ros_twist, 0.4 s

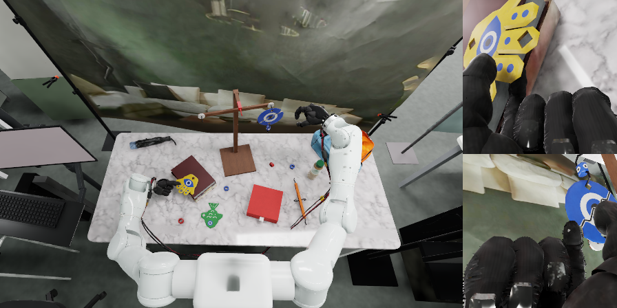R 656 -287 408, -5 72 -69, -100 -7 0, 22, tips -22 -150 180, -17 -170 174, -14 -128 91, -2 -131 77, 6 -133 70. L 470 303 71, 21 -98 -1, 0 1 -100, 21, tips -31 150 194, -14 167 190, -29 126 96, -17 127 82, -2 122 75. Camera -26 -5 1291, 49 2 -87, 1 -100 -1

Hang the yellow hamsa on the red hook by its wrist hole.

right_twist: {linear: {x: 0.000, y: 0.000, z: 0.000}, angular: {x: 0.00, y: 0.00, z: 0.00}}
right_gripper: {position: 0.026}
right_thumb: {thumb_x: 0.000, thumb_y: 0.000, thumb_z: 0.000}
right_index: {index_x: 0.000, index_y: 0.000, index_z: 0.000}
right_middle: {middle_x: 0.000, middle_y: 0.000, middle_z: 0.000}
right_ring: {ring_x: 0.000, ring_y: 0.000, ring_z: 0.000}
right_little: {little_x: 0.000, little_y: 0.000, little_z: 0.000}
left_twist: {linear: {x: -0.001, y: 0.000, z: 0.000}, angular: {x: 0.00, y: 0.00, z: 0.00}}
left_gripper: {position: 0.000}
left_thumb: {thumb_x: 0.023, thumb_y: 0.026, thumb_z: -0.014}
left_index: {index_x: 0.016, index_y: -0.032, index_z: -0.021}
left_middle: {middle_x: 0.000, middle_y: 0.000, middle_z: 0.000}
left_ring: {ring_x: 0.000, ring_y: 0.000, ring_z: 0.000}
left_little: {little_x: 0.000, little_y: 0.000, little_z: 0.000}
